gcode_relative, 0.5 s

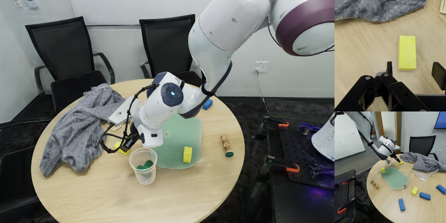R 712 118 65, 57 -9 -82, -16 -99 0, 60. Camera 405 574 651, 23 -73 -64, -96 -27 -3

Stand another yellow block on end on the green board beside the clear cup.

G91 G1 X0.0 Y0.0 Z-0.7 A0.1 B0.0 C0.0 S60.1
